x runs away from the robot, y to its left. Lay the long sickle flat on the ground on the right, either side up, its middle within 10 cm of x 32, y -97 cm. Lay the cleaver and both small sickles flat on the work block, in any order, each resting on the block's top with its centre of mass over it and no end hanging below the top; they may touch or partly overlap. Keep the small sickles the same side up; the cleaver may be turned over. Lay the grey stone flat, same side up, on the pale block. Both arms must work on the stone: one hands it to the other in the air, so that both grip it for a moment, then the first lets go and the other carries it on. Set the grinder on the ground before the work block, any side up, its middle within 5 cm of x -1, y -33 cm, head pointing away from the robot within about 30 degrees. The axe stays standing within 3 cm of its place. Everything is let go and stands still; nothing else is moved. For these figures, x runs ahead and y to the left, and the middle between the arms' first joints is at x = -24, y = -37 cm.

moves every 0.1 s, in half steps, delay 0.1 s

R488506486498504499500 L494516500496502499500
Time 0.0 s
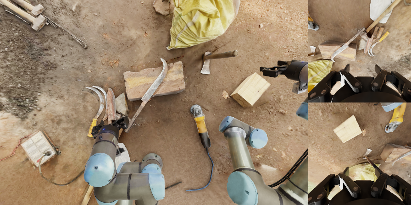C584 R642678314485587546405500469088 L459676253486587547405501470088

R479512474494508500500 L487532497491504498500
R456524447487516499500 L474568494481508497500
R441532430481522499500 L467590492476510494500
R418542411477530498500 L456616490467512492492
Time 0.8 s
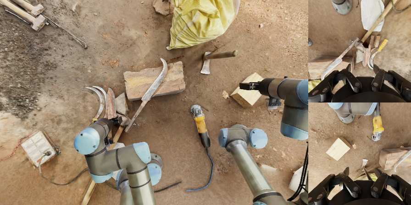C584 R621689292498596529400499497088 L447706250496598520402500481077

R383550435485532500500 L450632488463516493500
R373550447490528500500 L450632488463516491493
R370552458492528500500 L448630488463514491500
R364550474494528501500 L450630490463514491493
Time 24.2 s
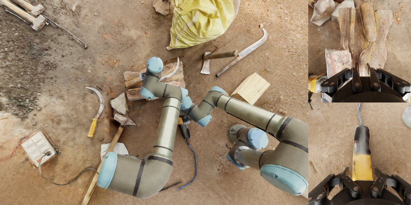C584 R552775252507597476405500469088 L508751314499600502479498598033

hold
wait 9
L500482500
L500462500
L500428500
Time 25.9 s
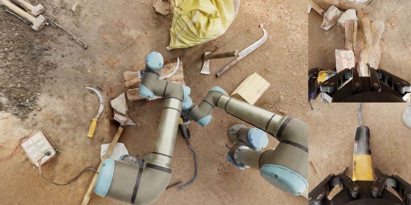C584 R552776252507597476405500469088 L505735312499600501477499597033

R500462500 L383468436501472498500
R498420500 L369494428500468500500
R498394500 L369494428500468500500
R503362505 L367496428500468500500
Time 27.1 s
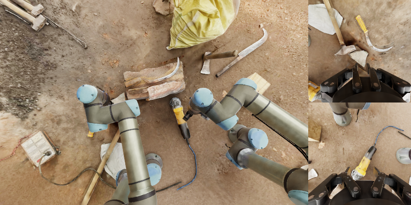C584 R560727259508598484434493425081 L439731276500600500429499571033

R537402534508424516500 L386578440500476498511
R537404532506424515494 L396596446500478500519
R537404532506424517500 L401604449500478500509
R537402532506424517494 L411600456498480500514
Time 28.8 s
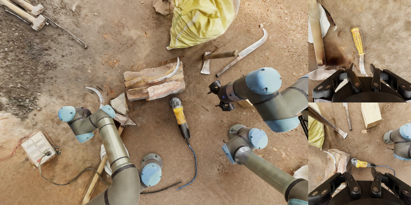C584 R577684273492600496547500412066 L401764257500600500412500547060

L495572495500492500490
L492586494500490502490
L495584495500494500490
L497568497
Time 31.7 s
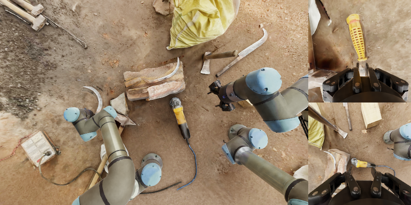C584 R577684273492600496547500412066 L400776256500600500410500544024

L512352516502514500490
L516346516502516500490
L536350528502520500490
L551360539500520500490
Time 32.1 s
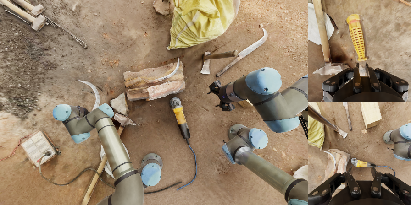C584 R577684273492600496547500412066 L403749258500600500415500552024

L580396556500534500490
L595424565502544500490
L613464575502550500490
L619480580501546498490
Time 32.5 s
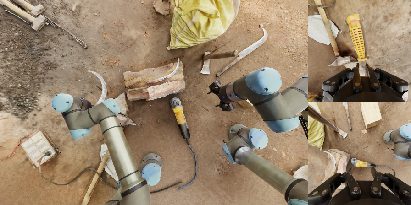C584 R577684273492600496547500412066 L415732267500600500426500567024

L625496580500544498490
L625496578501544498490
L625498580502544500490
L623498581502544500490
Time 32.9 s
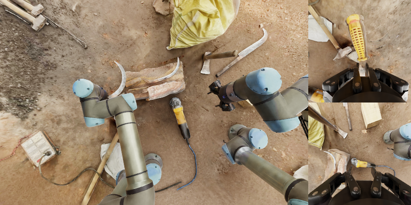C584 R577684273492600496547500412066 L440729283502600500451501587024

L624500582500544500490
L621500581500544498490
L623500581500544498490
L623500581501544498490
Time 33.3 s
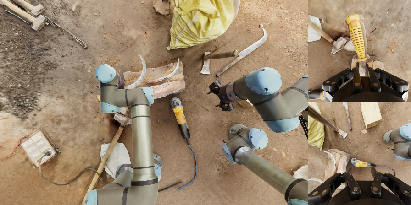C584 R577684273492600496547500412066 L459729296502600500474500596024

L625500580502544500490
L623498581502544500490
L621504579500546500490
L616510576500546498490
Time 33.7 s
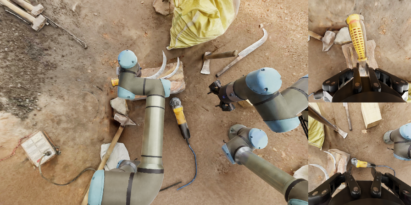C584 R577684273492600496547500412066 L485729312503600500505500600024

L594538561500534498490
L573558546500522498490
L536582522500508500490
L516588508
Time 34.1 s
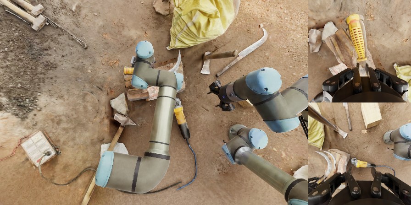C584 R577684273492600496547500412066 L499735322503600499524500597024

L500572498
L500548500
L500528500
L500524500
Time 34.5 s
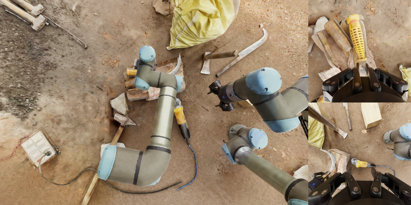C584 R577684273492600496547500412066 L502747323503600499525500597024

L500514498
L500506498
L500502498500500500518
L500500500500500500518
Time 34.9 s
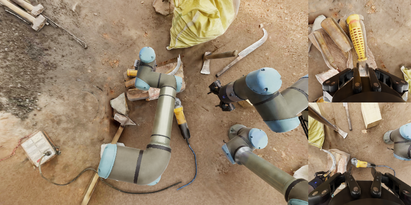C584 R577684273492600496547500412066 L501750323503600499525500597024

L500500500500500500518
L500500500500500500511
hold
hold
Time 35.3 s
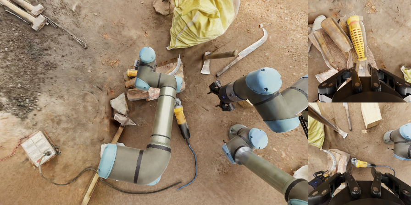C584 R577684273492600496547500412066 L501750323503600499525500597042

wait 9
L500482500
L498464500
L498432500
L496416501
L474400488502494500500
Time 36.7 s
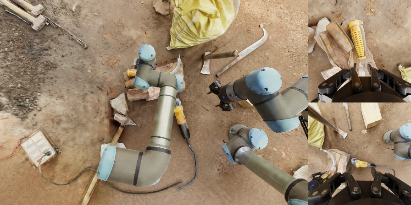C584 R577684273492600496547500412066 L501745323503600499526500597042

L451398475502488500500
L416432451502474500491
L396468437500466500491
L378496425500460500485
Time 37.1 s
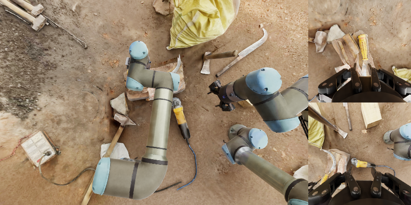C584 R577684273492600496547500412066 L491729318504600500516500599037

L379496427500460500493
L379498427502460500488
L381498427500462498494
L378498425500462498488
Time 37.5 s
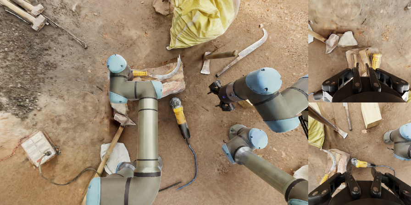C584 R577684273492600496547500412066 L469728304504600501491500600023

L378498425500462498493
L378500425502460500488
L381500427502460500493
L383506426500458500487
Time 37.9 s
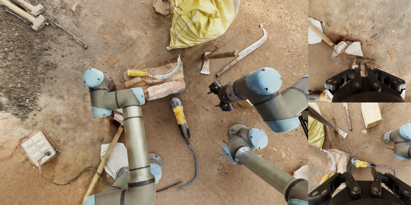C584 R577684273492600496547500412066 L446728291504600502467500594011

L385514426500456500492
L396538431500450500492
L407556435502446500500
L433574447500448500500
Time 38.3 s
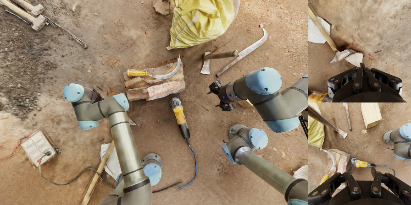C584 R577684273492600496547500412066 L426733278503600503441499581001

L452578456500452498500
L475564473500466498500
L481544482500476500500
L494520493500490500500
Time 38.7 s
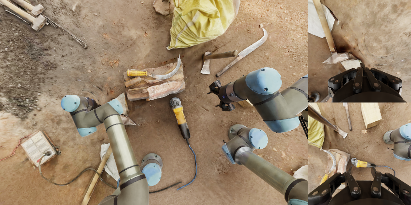C584 R577684273492600496547500412066 L418745271503600504421500562000

L497508495
hold
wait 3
L509516496499500496500
L518532491496500493500
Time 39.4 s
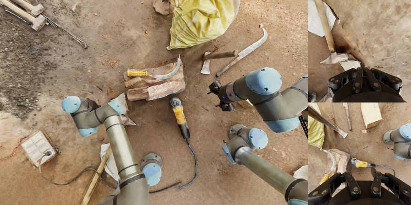C584 R577684273492600496547500412066 L417747270503600504419500559000

L538568480491500488500
L550590471487502483500
L552604470485502483500
L546598476487502483500
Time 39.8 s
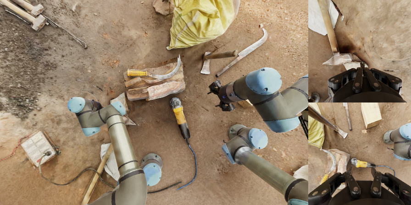C584 R577684273492600496547500412066 L423757266510600499420508559000

L528592487492500492500
L516586492
L503574497
L501566498
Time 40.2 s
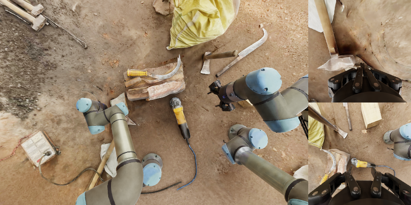C584 R577684273492600496547500412066 L429776263516598494421517559000

L500550500
L500542500
L500522506
L499512513
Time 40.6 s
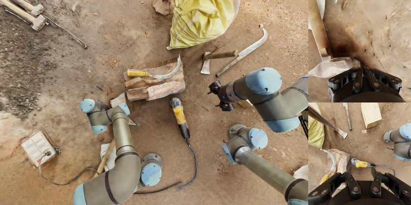C584 R577684273492600496547500412066 L429784263516598494421517559000

L497500519
L496498524
L496496526
L498498525
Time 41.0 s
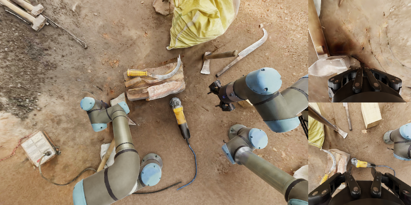C584 R577684273492600496547500412066 L428785266516598494421517559000

L498498525
L500500500
L500500500
L501500481
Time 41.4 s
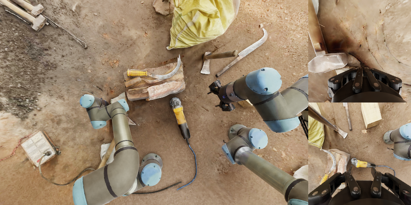C584 R577684273492600496547500412066 L428785268516598493421517559000

L500496498
L500500500
hold
L498500509
L499498519
L499498527
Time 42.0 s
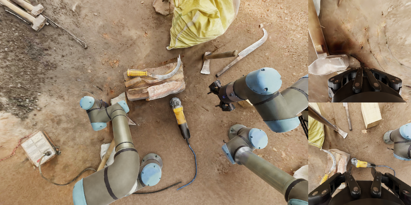C584 R577684273492600496547500412066 L428784267516598494421517559000

L499498527
L499500527
L499498529
L501482520
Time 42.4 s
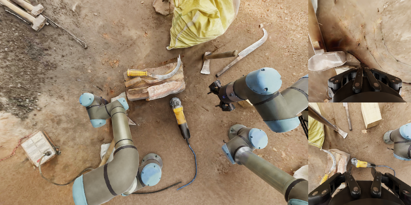C584 R577684273492600496547500412066 L427784272516598493421517559000

L503464512
L507452504500490500514
L513450503498478500508
L525454508499450502531
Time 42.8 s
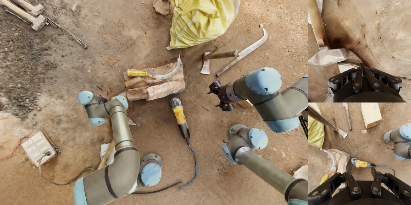C584 R577684273492600496547500412066 L428779273517598493420517558000

L534456512499428504520
L541460515500412506540
L543460514497410505536
L543462514497412505540
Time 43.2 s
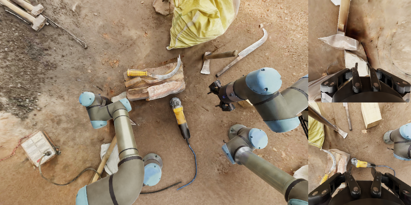C584 R577684273492600496547500412066 L434771275516599500402515515038

L540462513499416504534
L529472509499438504530
L520480507500456502518
L509492504500480500509
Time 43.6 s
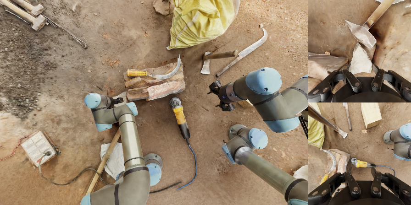C584 R577684273492600496547500412066 L441765277512599505406513469082

L504494501500492500500
hold
hold
hold
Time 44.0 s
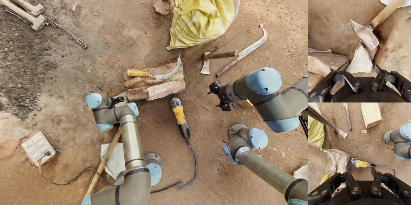C584 R577684273492600496547500412066 L441764277512599506408513463087

hold
L506516492500498500500
L514532482500496500500
L528562464498494500500
L536576454496492501500
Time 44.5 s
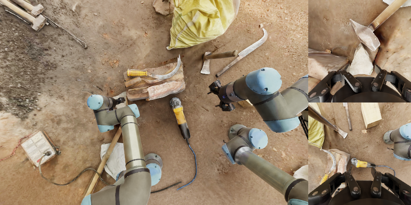C584 R577684273492600496547500412066 L443767275511599506408513462087

L531574459496494501500
L520560472
L510544489
L505540495
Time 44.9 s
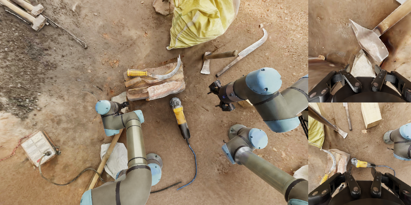C584 R577684273492600496547500412066 L448779269511599505410512459087

L502536500
L500536500
L500534500
L500534502
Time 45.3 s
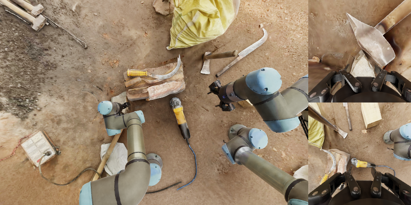C584 R577684273492600496547500412066 L448785270511599505410512459087

L500522500
L500512500
L500502498500498498460
L500502498500498498460
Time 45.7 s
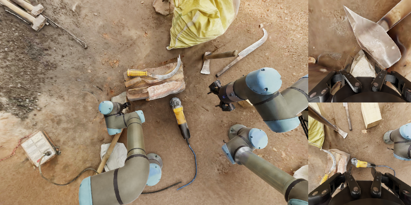C584 R577684273492600496547500412066 L448789270511599505410512459087

L500502498500498500460
L500502498498500500460
L500502498498500500460
L500502498498500500460
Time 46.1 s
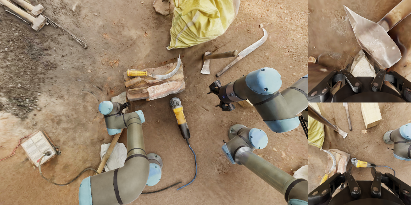C584 R577684273492600496547500412066 L448789270511599505410512458084

hold
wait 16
L500496498498500499490
L500488498496500499490
L500478498491500498490
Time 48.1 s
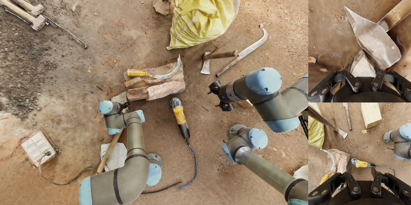C584 R577684273492600496547500412066 L448788270511599504410512458083

L499472502491500498490
L498462507488500495490
L496454509486502493490
L493446514484502494490
